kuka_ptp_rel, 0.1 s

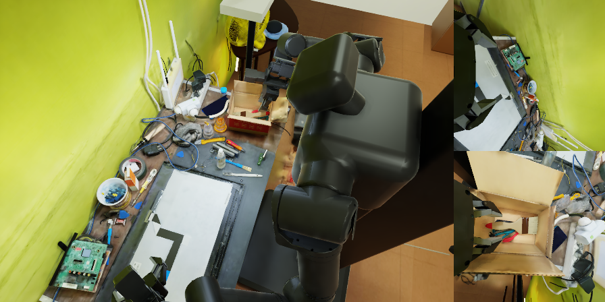R joints 28 -51 -24 -133 -90 85 -35, 246 -343 115, 24 7 -97, 31 -95 1, 49. L joints 17 19 42 -132 -8 53 -68, 361 441 229, 76 -28 -58, -37 -93 -4, 107. Camera 95 436 1009, 20 -48 -85, -93 -37 0

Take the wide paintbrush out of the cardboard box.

R: PTP_REL {A1 0.79, A2 -2.21, A3 2.90, A4 1.00, A5 2.58, A6 -3.84, A7 2.16}
R: GRIP(47.8)
